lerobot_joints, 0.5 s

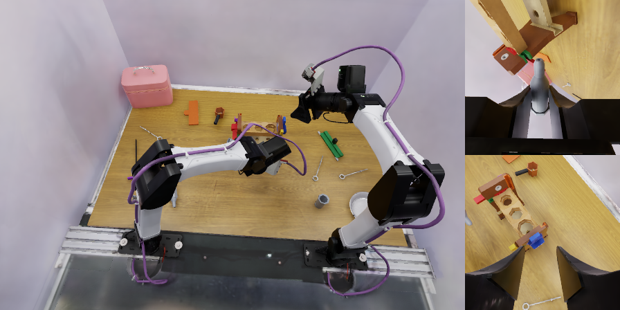R joints 7 93 86 -33 -39 -31, 418 -160 242, 51 70 -50, 82 -57 4, 48. L joints -60 107 84 -44 -43 54, 318 31 151, 74 11 -67, -66 31 -68, 24. Camera -171 36 843, 54 2 -84, 6 -100 2
{"right_j1.pos": 6.7, "right_j2.pos": 93.1, "right_j3.pos": 86.0, "right_j4.pos": -32.9, "right_j5.pos": -39.2, "right_j6.pos": -31.3, "right_grip.pos": 56, "left_j1.pos": -60.3, "left_j2.pos": 107.5, "left_j3.pos": 83.9, "left_j4.pos": -44.5, "left_j5.pos": -43.5, "left_j6.pos": 53.8, "left_grip.pos": 27}

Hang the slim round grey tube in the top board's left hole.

{"right_j1.pos": 21.4, "right_j2.pos": 101.1, "right_j3.pos": 105.5, "right_j4.pos": -52.6, "right_j5.pos": -22.2, "right_j6.pos": -30.0, "right_grip.pos": 55, "left_j1.pos": -68.5, "left_j2.pos": 113.2, "left_j3.pos": 81.1, "left_j4.pos": -31.6, "left_j5.pos": -58.6, "left_j6.pos": 59.9, "left_grip.pos": 0}
